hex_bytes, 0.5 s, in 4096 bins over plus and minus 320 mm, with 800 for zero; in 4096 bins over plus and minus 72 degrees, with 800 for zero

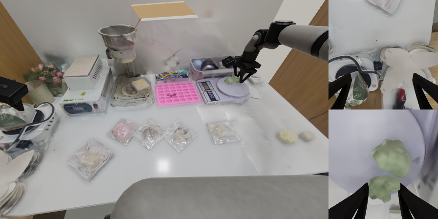R 361 361 551, 1 100 -2, -14 3 99, 41. L -379 243 196, 0 100 -1, -2 -1 -100, 88. Base. Camera 427, 0 72 69, 100 0 0

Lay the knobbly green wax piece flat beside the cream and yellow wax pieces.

6D25DA76F8077FF8099D680080080080080080002E800800806
